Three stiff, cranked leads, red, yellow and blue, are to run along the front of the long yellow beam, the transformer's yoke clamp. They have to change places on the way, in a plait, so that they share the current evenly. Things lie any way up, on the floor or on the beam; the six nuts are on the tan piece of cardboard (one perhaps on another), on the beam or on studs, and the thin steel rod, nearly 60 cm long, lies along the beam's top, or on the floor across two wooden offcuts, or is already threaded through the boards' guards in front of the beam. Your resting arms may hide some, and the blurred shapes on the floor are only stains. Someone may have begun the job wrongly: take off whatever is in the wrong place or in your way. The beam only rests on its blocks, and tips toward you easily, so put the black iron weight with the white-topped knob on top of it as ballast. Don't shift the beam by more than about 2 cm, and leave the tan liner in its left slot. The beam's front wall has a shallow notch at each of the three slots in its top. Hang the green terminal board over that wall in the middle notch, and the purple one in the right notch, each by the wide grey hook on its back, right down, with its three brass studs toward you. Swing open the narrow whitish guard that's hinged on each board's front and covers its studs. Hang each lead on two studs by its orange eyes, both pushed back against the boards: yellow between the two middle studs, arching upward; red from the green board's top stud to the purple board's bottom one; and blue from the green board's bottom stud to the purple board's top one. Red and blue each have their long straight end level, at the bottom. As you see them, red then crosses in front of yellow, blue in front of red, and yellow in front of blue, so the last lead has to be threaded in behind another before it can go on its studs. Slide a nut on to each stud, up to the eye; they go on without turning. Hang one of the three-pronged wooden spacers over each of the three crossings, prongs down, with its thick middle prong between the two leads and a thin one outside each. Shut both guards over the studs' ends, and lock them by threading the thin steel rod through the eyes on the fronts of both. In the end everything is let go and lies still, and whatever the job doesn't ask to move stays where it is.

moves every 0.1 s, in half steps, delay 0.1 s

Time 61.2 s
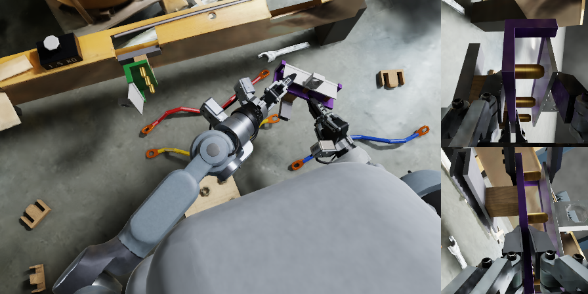C580 R555736326448503585533408523011e642659245 L544731334562539568532408524038e438701214

R498502499498500499537
R499504497498498499517 L500490504
R500500500500500500506 L499496504
hold
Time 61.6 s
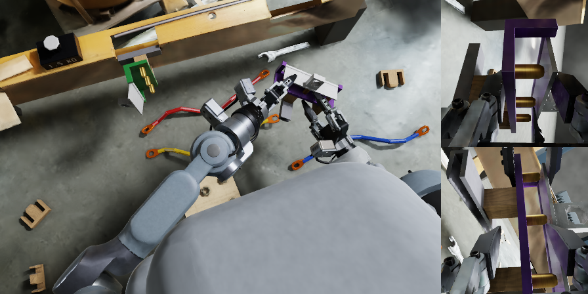C580 R555736326448503585533408523048e642658245 L544731334563539567532408523038e438701214

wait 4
R512500481 L496498499509508506490
R521500463 L493494497516516513490
R530504447 L486496497521522517490
R535500445 L489494496523524518490
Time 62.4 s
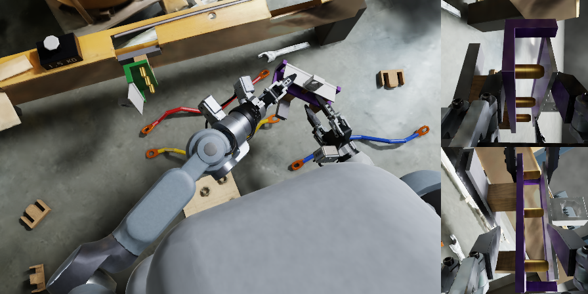C580 R557735322449502586533408522049e643657244 L543730334565538565539409514038e435699216

R538504453503494493500 L494484498524524516490
R544502466507490488500 L493486497524524516490
R549498490514488482500 L496482494524526514490
R550494505518486477500e511472504 L495484496524524514490
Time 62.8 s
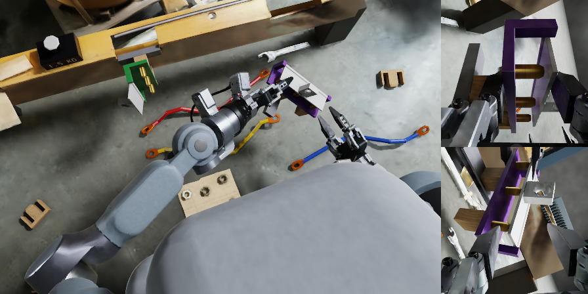C580 R565733314445500584528406518050e645652244 L541729333571537560551414492038e426695221

R550492514521486474500e511470504 L494484498524524516490
R554492515519486473500 L497482497524526516490
R552492515518484473500 L498480499526526515490
R552492515518484473500 L499480502526524515490
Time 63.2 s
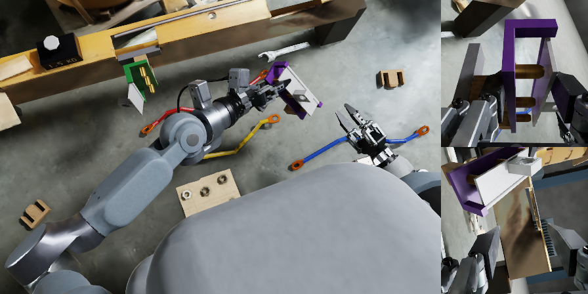C580 R575730317437498577510401506050e647646247 L539727332577536553557424468038e420690227

R531500508509490482500e506480502 L502482505524524516490
R513506501500496494500e502494484 L507478509524526516490
R503506497 L510474517524526514490
R503506499 L513474520524524514490
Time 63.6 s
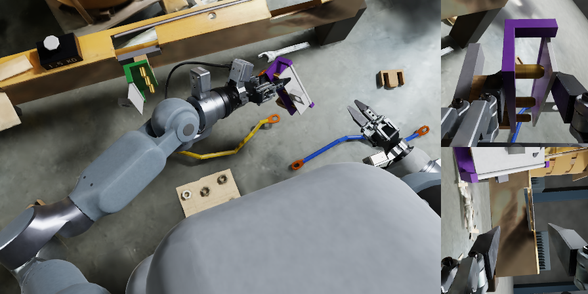C580 R580729319432499573501400500050e649642249 L539724334581537545558439447038e416685235

R501506498 L518472525524524516490
R501506496 L521470528524526516490
R501504498e498502478 L526466536524526514490
Re498504473 L527468541524524516490
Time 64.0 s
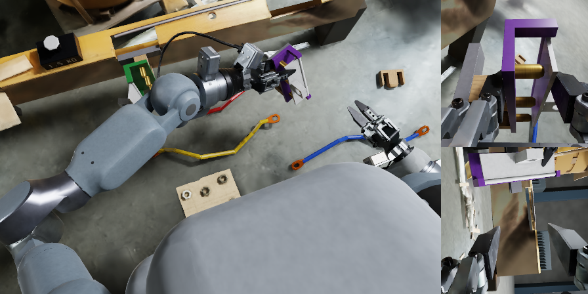C580 R580730318432500573501400500050e649642248 L542720339584540538553456428038e416679247

R504500501 L531466545524524516490
L534464548524524516490
L533466548522522515490
L527472539519520512490e522448567
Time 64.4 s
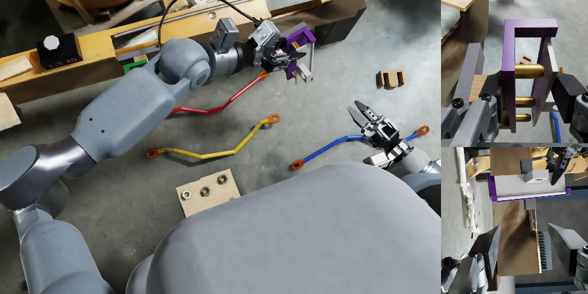C580 R580730318432500573501400501050e649643246 L547714348584544530544475414038e420671261

Re497504475 L521476532516516509490e519452555
Re498504473 L512488518510510506490
L512490513507508505490
L515488510507510505490
